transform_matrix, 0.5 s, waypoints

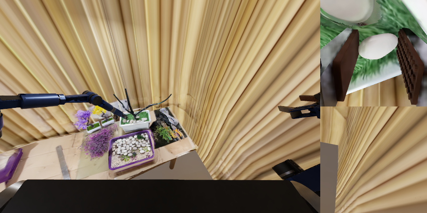R 333 -509 555, 80 0 -60, 28 -88 38, 75. L 622 301 121, 37 -22 -90, 50 86 0, 28. Base. Camera 21 -2 844, 71 0 -70, 0 -100 0
right matrix: 0.530 0.284 0.799 0.333 0.477 -0.879 -0.004 -0.509 0.701 0.383 -0.602 0.555; gripper: 0.075
left matrix: -0.782 0.502 0.369 0.622 0.453 0.865 -0.217 0.301 -0.428 -0.002 -0.904 0.121; gripper: 0.028
base: 0.000 0.000 0.000

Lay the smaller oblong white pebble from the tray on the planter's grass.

right matrix: 0.530 0.284 0.799 0.333 0.477 -0.879 -0.004 -0.509 0.701 0.383 -0.601 0.555
left matrix: -0.783 0.501 0.369 0.623 0.452 0.865 -0.217 0.301 -0.428 -0.003 -0.904 0.119; gripper: 0.021
